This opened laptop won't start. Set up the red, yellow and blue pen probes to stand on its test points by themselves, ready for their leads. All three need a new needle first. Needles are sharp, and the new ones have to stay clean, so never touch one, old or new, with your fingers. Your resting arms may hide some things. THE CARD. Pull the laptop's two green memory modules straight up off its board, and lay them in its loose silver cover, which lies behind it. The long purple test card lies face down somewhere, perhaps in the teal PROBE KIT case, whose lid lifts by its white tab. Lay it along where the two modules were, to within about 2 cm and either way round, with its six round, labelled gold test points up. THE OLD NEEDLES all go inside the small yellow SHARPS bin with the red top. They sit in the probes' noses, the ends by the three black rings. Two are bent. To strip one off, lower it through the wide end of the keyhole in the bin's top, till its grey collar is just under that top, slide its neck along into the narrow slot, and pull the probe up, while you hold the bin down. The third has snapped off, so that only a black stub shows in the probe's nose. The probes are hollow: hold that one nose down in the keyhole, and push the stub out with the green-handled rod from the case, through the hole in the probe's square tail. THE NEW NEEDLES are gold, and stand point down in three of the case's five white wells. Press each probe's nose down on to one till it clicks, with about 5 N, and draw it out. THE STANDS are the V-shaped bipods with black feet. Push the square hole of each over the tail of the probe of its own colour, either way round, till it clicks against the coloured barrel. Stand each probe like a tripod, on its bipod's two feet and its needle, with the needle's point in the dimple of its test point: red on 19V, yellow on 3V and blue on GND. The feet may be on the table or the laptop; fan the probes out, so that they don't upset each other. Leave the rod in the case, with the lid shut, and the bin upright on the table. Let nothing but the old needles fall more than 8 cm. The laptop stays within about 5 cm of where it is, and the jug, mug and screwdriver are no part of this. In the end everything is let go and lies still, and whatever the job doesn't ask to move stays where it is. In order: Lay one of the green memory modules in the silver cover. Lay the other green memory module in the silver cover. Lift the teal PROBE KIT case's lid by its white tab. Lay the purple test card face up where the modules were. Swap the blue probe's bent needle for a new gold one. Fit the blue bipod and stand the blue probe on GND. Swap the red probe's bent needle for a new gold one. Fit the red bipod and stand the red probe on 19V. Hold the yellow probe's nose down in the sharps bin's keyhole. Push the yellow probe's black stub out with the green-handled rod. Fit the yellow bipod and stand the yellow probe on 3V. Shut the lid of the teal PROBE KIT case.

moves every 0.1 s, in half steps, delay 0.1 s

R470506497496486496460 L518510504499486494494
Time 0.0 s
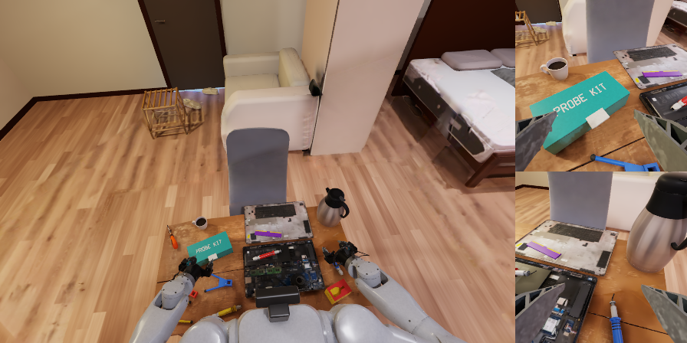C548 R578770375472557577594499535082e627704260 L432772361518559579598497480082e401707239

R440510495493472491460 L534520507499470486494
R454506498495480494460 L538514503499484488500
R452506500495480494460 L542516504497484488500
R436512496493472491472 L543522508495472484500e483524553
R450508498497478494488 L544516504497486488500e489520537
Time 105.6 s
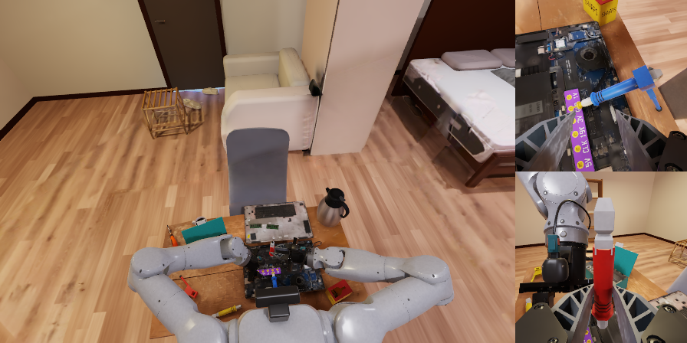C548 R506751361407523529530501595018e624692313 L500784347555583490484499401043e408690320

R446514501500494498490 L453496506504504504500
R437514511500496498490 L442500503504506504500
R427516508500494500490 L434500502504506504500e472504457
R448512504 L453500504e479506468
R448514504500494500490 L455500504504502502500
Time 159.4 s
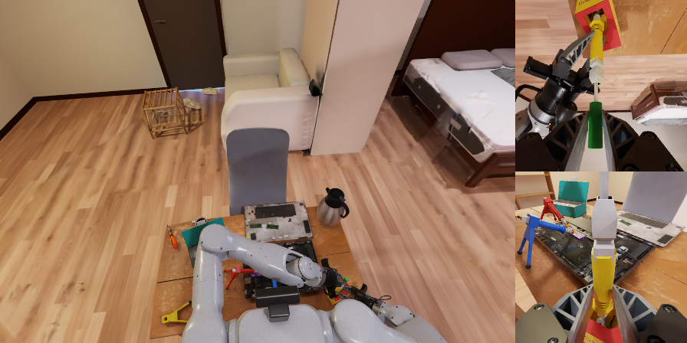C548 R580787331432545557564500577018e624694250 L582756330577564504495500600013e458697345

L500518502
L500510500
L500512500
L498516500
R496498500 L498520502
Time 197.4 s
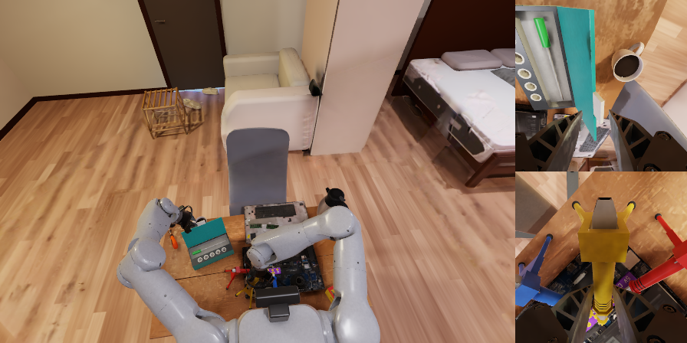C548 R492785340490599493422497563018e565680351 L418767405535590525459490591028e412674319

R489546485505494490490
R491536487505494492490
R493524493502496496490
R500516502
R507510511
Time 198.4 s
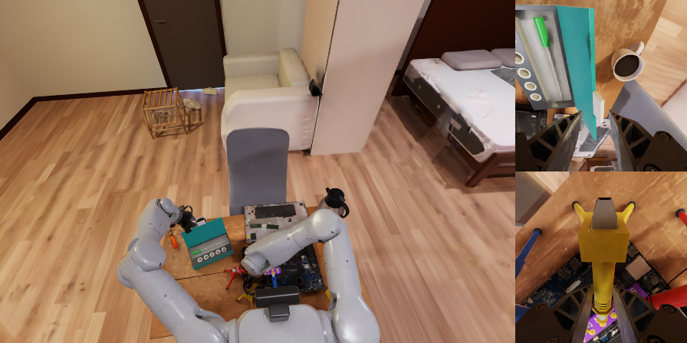C548 R492795340497600496419500559018e556685353 L418767405535590525459490591028e412674319

R505506508
R507506509
R503502506
R502500504
hold
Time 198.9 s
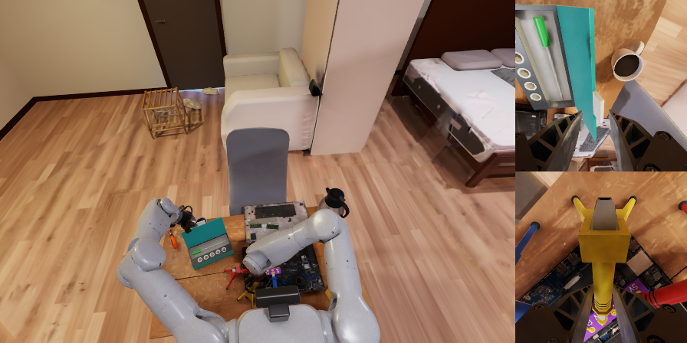C548 R493796341497600496419500559018e557685353 L418767405535590525459490591028e412674320

hold
R500502502 L504512504
R500506504498500502490 L507524509
R500508502494500503490 L513542511
R502510502494500505490 L517552512
R502508502 L519530484510502505500
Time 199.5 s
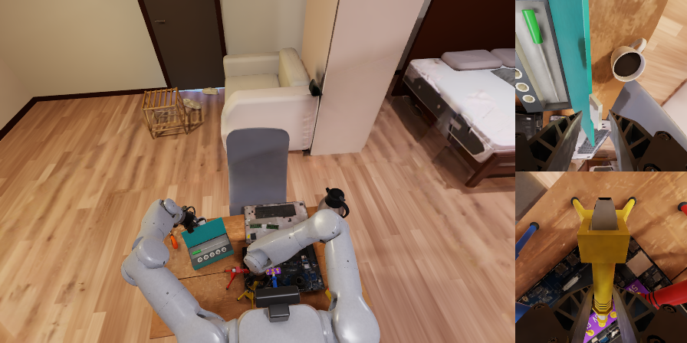C548 R493797342495600493419500559018e558686353 L421773407535590526459489591028e412676320

R502504502 L520500460519500510500
L526488436523500510500
L530492430525502510500
L527498438520500506500
L525506440521500508500e462502428
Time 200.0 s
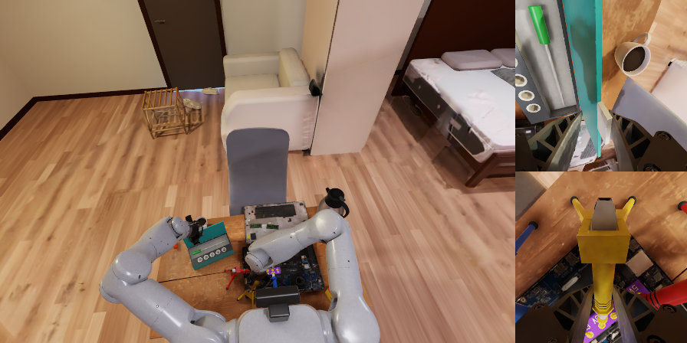C548 R493797342494600493419499559018e559687353 L426774397527586543462468587028e405669308

L526516436525500510500
L529518440520500506500
L525528446519500508500
L523538448525500510500
L523542446517500508500
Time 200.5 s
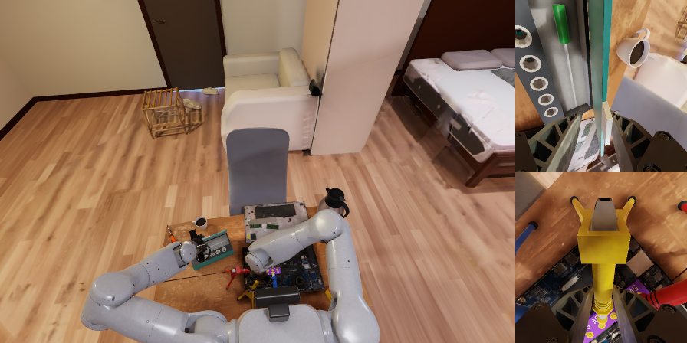C548 R493797342494600493419499559018e559687353 L432777385518576563467445576028e398672295

L518550449517500508500
L516558457523500510500
L514562455515498507500
L511556465513500507500
L508550477513500507500
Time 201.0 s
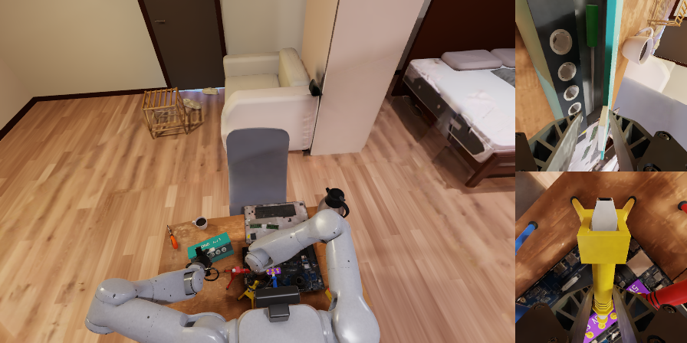C548 R493797342494600493419499559018e559687353 L436788376512562577472428563028e395683295

L504548478509500507500
L503538484507502507500
L501532488506502505500
L501524490504500504500
R500500500500500500515 L501520492504500502500
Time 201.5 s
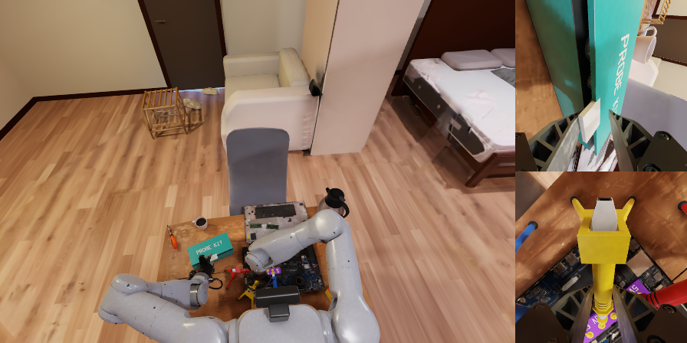C548 R493797342494600493419499559018e559687353 L437796373510555583475421555028e397692301

R500500500500500500515 L500518496
R500500500500500500512 L498516496502500502500
L498514498
L498516496502500502500
L498514498
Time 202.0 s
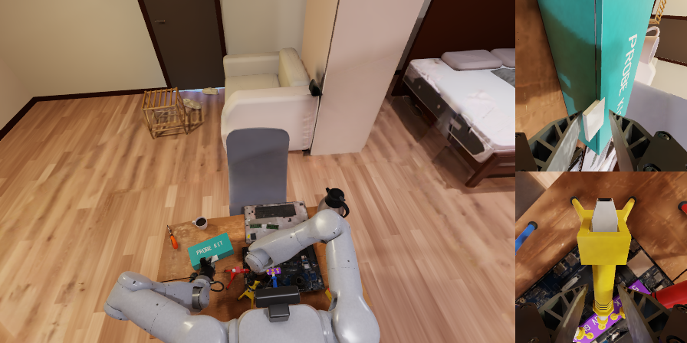C548 R493798342493600493419499559031e559687353 L437799372509552585476419553028e398696304

L498512496
L496506498
L496502500
L496502500
L498502498
L498502498
L498502498
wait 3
R502470500 L496488482
R502440500 L495474465
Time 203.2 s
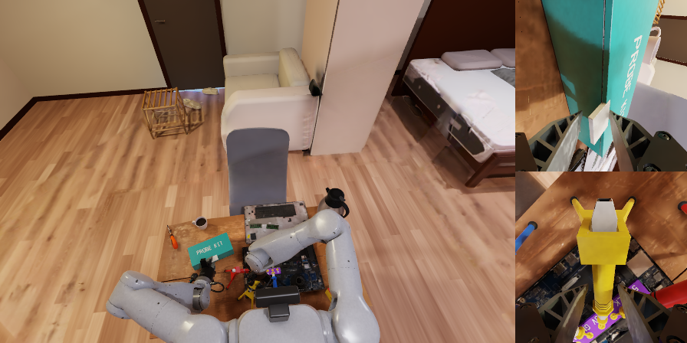C548 R493797342494600492419499559031e560686353 L437800371509552585477418553028e398697304

R499426506 L497466460
R521446512496514504539 L493470467499488492500
R541468516491528507539 L488476475495476484500
R557492519489536511525 L489484487492470477540
R561508517489538511506 L490490499492470475540
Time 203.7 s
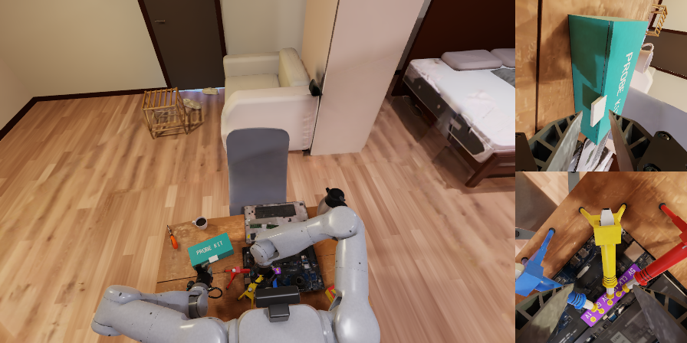C548 R498784344489599489427499568066e571680350 L434795363503555583465422553035e394694293

R567516514489540511500 L491488507494470475527
R565514514489540511500 L493490507494470475508
R567512514489540511500 L495490506496470476500
R567510516491540511500 L496492504496472476500
R567506514493542509500 L498492502496472474500
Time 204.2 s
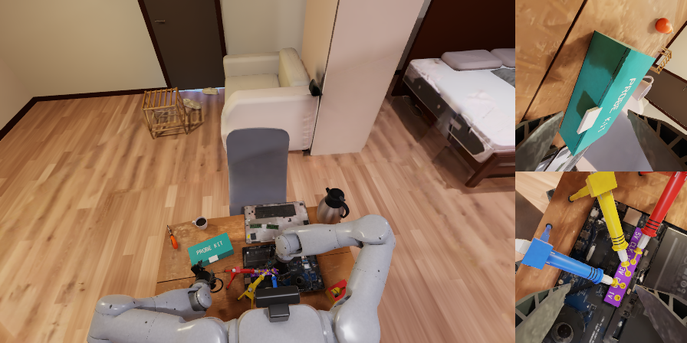C548 R513787349475596488454499589070e595685343 L431794363493561579436437543069e392695287

R565502514495542510500 L498492504498470474500
R567496514495540510500 L500490504498470474500
R569494516495542510500 L500492502498472476500e498508482
R567488520497542508500 L500490504498472474500e498508482
R567484518499542506500 L498492502498472474500
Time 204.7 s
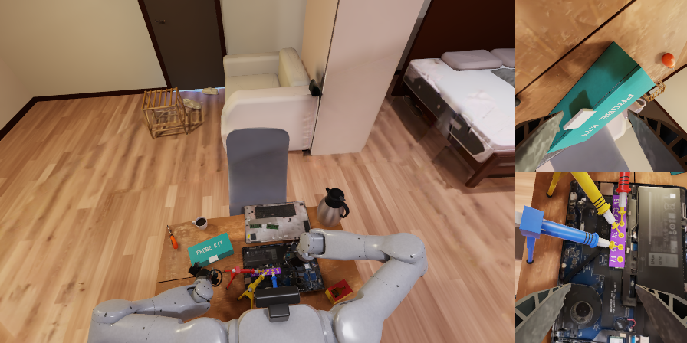C548 R529786353464593496488500599070e615689327 L430793362487567573414456525069e392696284

R567478520499542506500 L502488504500472474500
R567476518499542506500 L502488504502472474500
R567472520501542506500 L502488504502472474500
R565470518501542506500 L500490502500472476500
R541480512500526504500 L502490504501484486500
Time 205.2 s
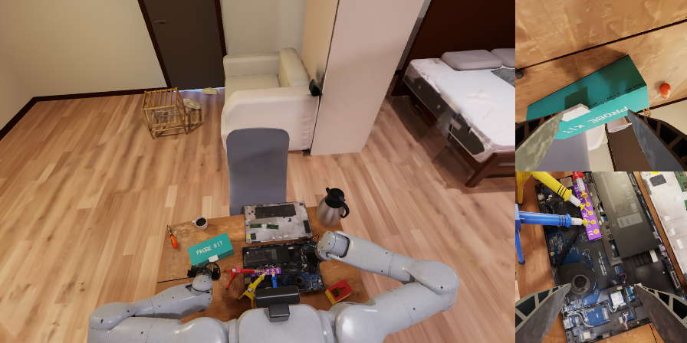C548 R546780358461591510524500597070e627692306 L429792362484571568402479500069e391696282

R539476513502524502500 L502490504501484486500
R551470516500534500500 L502492502502476478500
R537476513502526502500 L503490506503484484500
R539474513502524502500 L504490504501484484500
R553468515500532502500 L502490502502476478500
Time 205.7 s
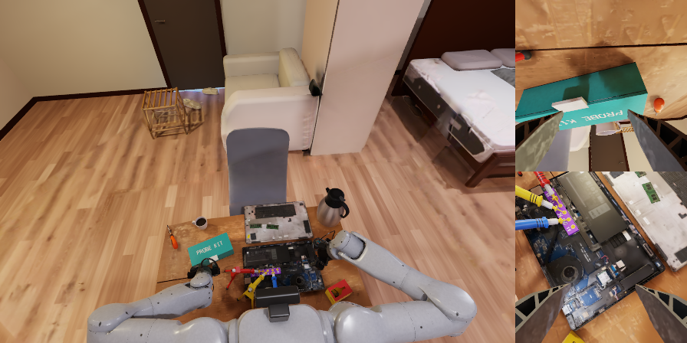C548 R557774361463591519546500589070e631696292 L429791362484574566402493483069e391696281

R539474513502524502500 L504488504503484486500
R514490505502510500500 L504490504501482484500
L504490502502474476500
L503484506504472474500
L504486504502472474500
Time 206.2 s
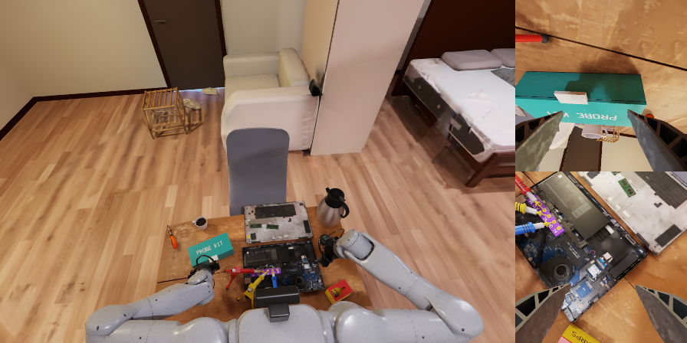C548 R563770363466591524557500582070e631699286 L429789362484576563408511463069e391696279

L503484506504472476500
L504484504504470476500
L506486503502470474500
L506484505502472476500
L506484505504472476500
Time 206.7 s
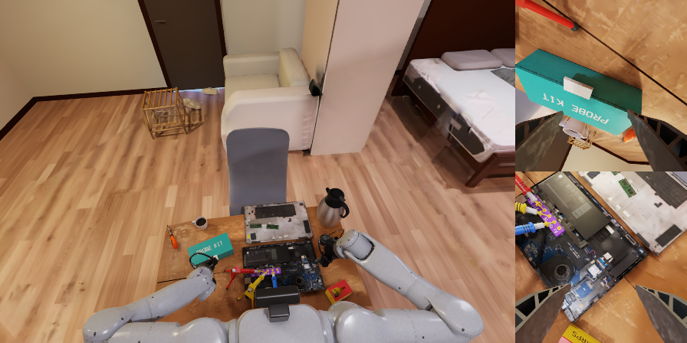C548 R563770363466591524557500582070e631699286 L430787361485580559427531440069e391696278

L506484505504472476500
L504486502502470476500
L506484505502470476500
L508484503500472476500
L508484503500472476500
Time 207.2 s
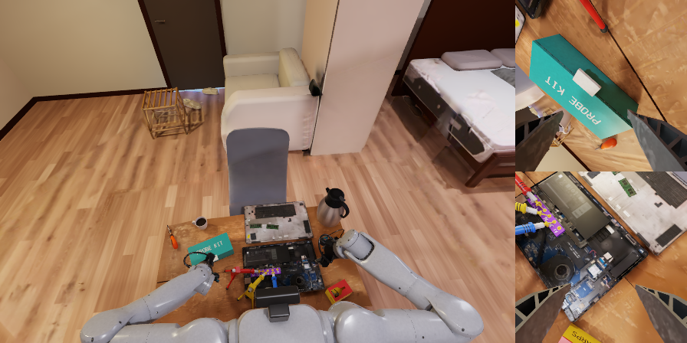C548 R563770363466591524557500582070e631699286 L431785361488582555455545423069e391696276

L506482503502470476500
L506484501500470476500
L508484501498470476500
L508484503500472476500
L508484501498472476500
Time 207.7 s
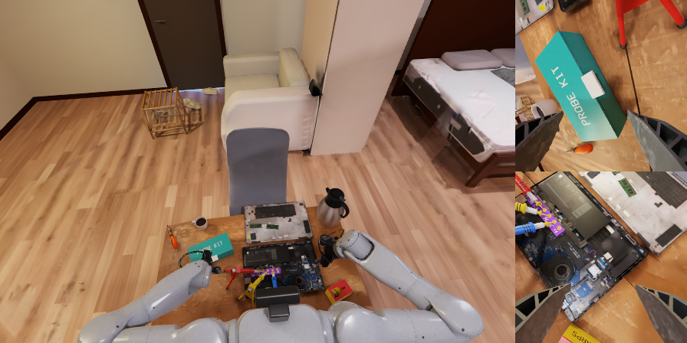C548 R563770363466591524557500582070e631699286 L433782360492586551489550414069e391696274

L506484497496470476500
L506482501498470476500
L508484499496472476500
L508484499494472475500
L510482499494472475500
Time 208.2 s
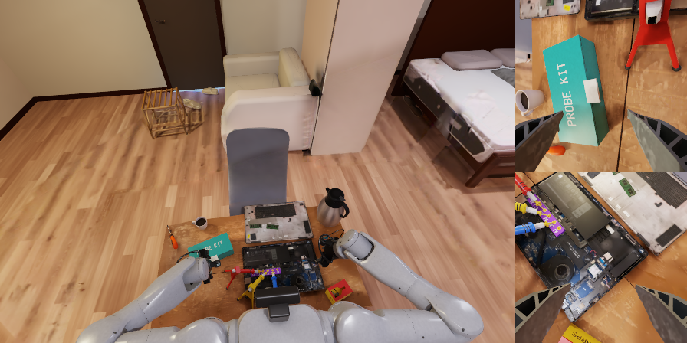C548 R563770363466591524557500582070e631699286 L436779358500589545523544413069e391696271

L510482497492474475500
L512482497490474475500
L512480497490474475500
L514478495490476475500
L514480495490478475500
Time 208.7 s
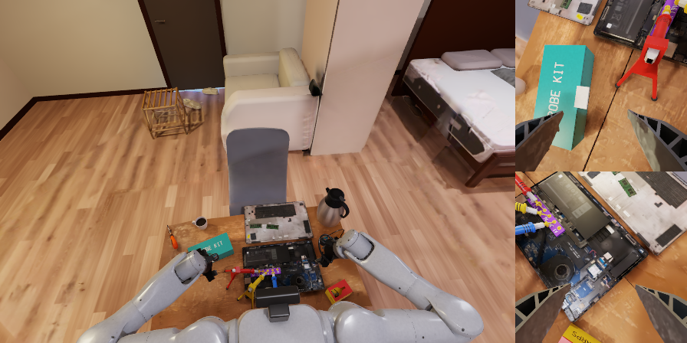C548 R563770363466591524557500582070e631699286 L440776355513592537553525419069e391697269

L512482497492484479500
L508484499493488483500
L504490500497492492500
L504492500497494494500e500490502
L508490497495494490500
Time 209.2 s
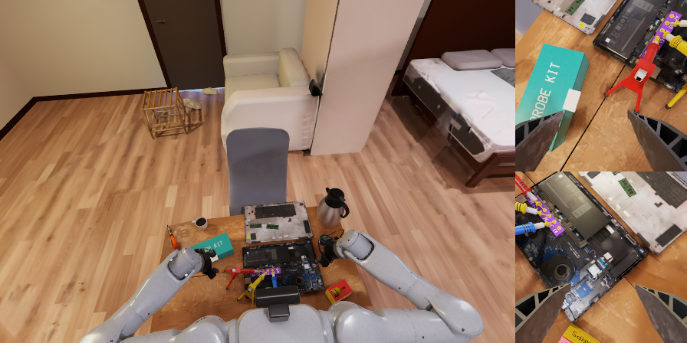C548 R563770363466591524557500582070e631699286 L443773354522592533565511425069e391697267

L506494495495494490500
L506494497495494490500
L508492497495494490500
Re500490502 L506492499497494492500
Re500490502 L502494500
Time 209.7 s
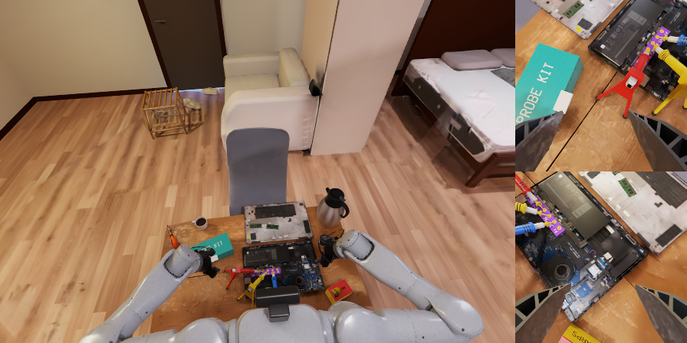C548 R563770363466591525558499582070e631699286 L445771353529591530570501428069e391696266

R501506494 L500496502
L500496502
R500496504 L500496502
hold
hold
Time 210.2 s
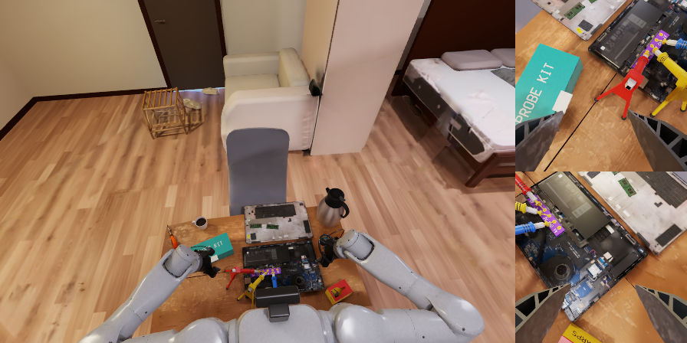C548 R563770363466591524557500582070e631698286 L445771353530591530570500429069e391697266

hold
hold
hold
hold
hold
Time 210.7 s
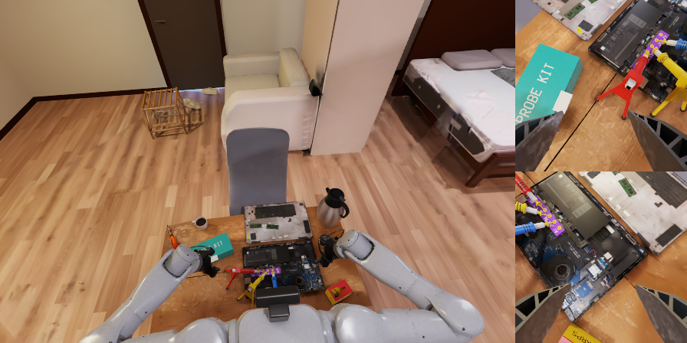C548 R563770363466591524557500582070e631698286 L445771353530591530570501429069e391697266

hold
hold
hold
hold
hold
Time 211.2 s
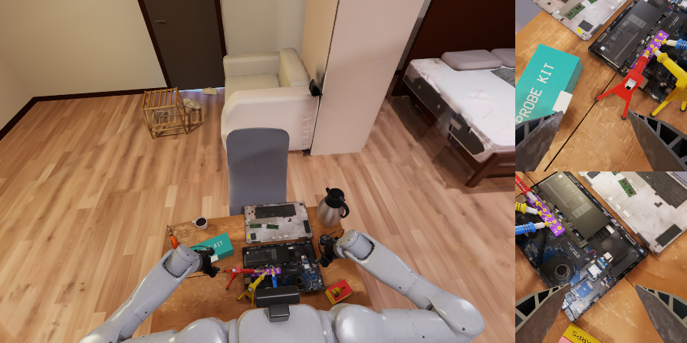C548 R563770363466591524557500582070e631698286 L445771353530591530570500429069e391697266

hold
hold
hold
hold
hold
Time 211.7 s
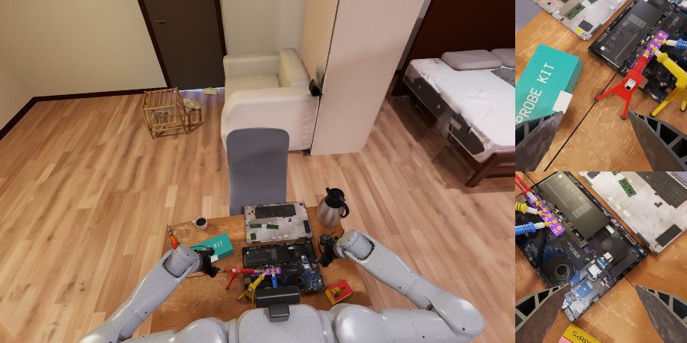C548 R563770363466591524557500582070e631698286 L445771353530591530570500429069e391697266

done
